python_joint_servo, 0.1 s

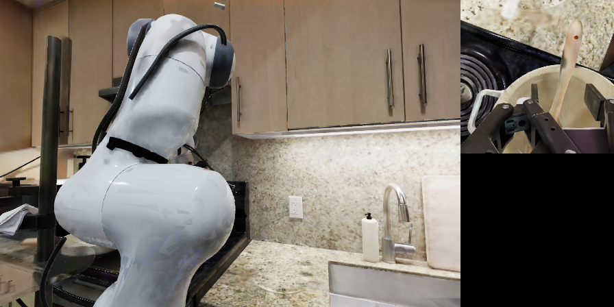R joints 28 17 35 -109 -32 116 -62, 354 485 271, 27 -21 -94, -61 -79 0, 54. Camera -81 -308 460, 60 80 3, 80 -60 -2
arm.servo_j([0.497, 0.296, 0.615, -1.900, -0.566, 2.027, -1.074])
arm.gripper.move(0.054)

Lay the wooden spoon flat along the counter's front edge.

arm.servo_j([0.500, 0.291, 0.604, -1.920, -0.586, 2.027, -1.049])
